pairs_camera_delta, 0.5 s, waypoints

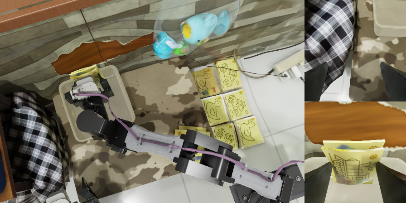R -198 -65 892, -35 -88 32, 94 -35 6, 72. L -231 234 796, -36 -77 52, 92 -38 8, 87. Camera 948, 0 -21 -98

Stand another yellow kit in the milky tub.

R: position x=+0 y=+2 z=-4 grip=+15 | L: position x=+0 y=+0 z=+0 rotation rx=+0.1 ry=+0.0 rz=-0.1 grip=+1
